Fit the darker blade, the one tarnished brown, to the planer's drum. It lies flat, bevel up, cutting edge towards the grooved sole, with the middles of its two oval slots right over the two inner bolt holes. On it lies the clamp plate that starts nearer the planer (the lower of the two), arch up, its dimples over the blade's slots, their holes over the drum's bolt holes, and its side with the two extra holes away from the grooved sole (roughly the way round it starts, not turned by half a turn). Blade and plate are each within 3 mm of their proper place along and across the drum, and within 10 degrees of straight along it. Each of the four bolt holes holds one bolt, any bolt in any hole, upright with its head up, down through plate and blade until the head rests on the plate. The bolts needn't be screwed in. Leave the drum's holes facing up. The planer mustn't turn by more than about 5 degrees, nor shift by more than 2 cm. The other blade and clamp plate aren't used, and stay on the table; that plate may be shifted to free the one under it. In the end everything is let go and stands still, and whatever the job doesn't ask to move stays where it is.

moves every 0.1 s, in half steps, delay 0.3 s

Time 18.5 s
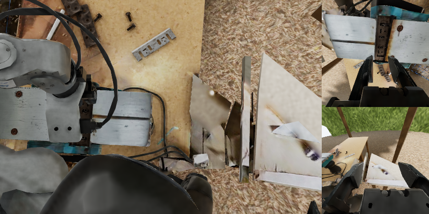C581 R569630233499531595600506499080e530641180 L462649284501600498400501499035e422593265

L468582641525472509505
L467592633524474512500
L465594612523478514500
L464590595523482514500
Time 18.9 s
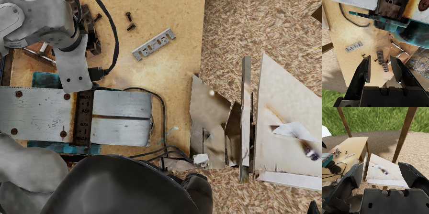C581 R569630233499531595600506499080e530641180 L460658309500599513401502485044e426603273

L467576572520486511500
L473566559517490510500
L480548541514494507500
L486536528511496506500
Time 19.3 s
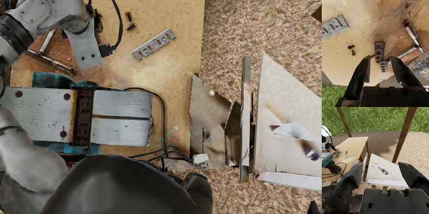C581 R569630233499531595600506499080e530641180 L455675324492597522404498473045e433615279

L494514518508498503500
L496504512
L499496509
L502494510
